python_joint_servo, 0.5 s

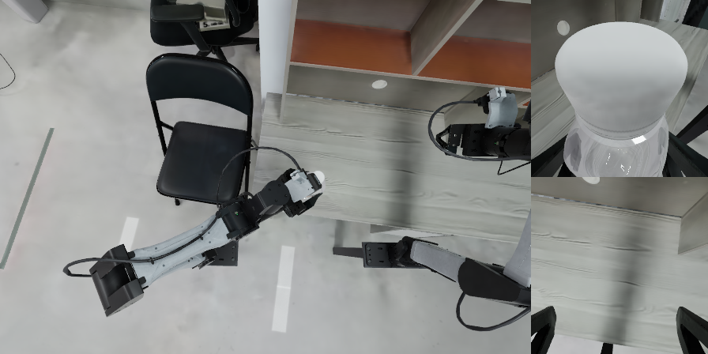R joints -12 77 99 -83 -7 -12, 280 -349 314, 48 1 -88, 3 -100 0, 98. L joints -59 63 36 3 0 0, 187 -7 201, 46 -79 -41, -86 -50 0, 65. Camera 24 116 879, 26 0 -97, 1 -100 0
right.servo_j([-0.204, 1.352, 1.725, -1.454, -0.115, -0.212])
right.gripper.move(0.098)
left.servo_j([-1.033, 1.105, 0.625, 0.059, 0.008, 0.004])
left.gripper.move(0.065)

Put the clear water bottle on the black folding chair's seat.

left.servo_j([-0.851, 0.989, 0.604, -0.068, 0.001, 0.002])
left.gripper.move(0.059)
